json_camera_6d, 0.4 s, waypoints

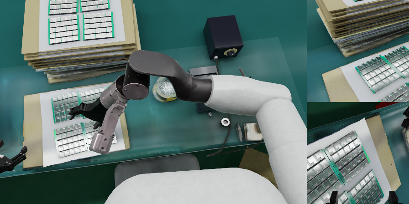R -203 56 680, -65 43 62, -76 -41 -51, 71. L -423 138 678, 19 -56 80, 97 23 -7, 71. Camera 815, 0 -31 -95
{"right": {"position": [-0.203, 0.056, 0.680], "rotation": [-0.032, 0.802, -0.596, -0.756, -0.410, -0.510], "gripper": 0.071}, "left": {"position": [-0.423, 0.138, 0.678], "rotation": [0.149, -0.792, -0.592, 0.970, 0.235, -0.069], "gripper": 0.071}}

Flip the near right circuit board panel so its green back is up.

{"right": {"position": [-0.168, 0.083, 0.751], "rotation": [0.221, 0.910, -0.350, -0.897, 0.049, -0.439], "gripper": 0.071}, "left": {"position": [-0.423, 0.138, 0.678], "rotation": [0.149, -0.792, -0.592, 0.970, 0.235, -0.069], "gripper": 0.071}}
